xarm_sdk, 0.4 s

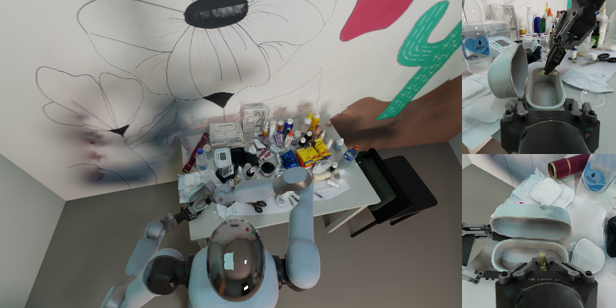R 439 139 57, 31 33 -89, 73 -69 0, 9. L 406 183 24, 62 -69 -37, -74 -67 0, 61. Camera -101 19 1410, 53 -1 -85, 0 -100 1
right.set_servo_cartesian([438.9, 139.3, 57.4, -179.8, -27.1, 46.5])
right.set_gripper_position(75)
left.set_servo_cartesian([406.2, 182.8, 23.6, 179.8, -68.4, -47.5])
left.set_gripper_position(506)

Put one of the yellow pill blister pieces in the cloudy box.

right.set_servo_cartesian([446.9, 141.6, 35.8, -179.8, -27.1, 42.6])
right.set_gripper_position(15)
left.set_servo_cartesian([406.1, 182.7, 23.6, 179.8, -68.5, -47.7])
left.set_gripper_position(376)
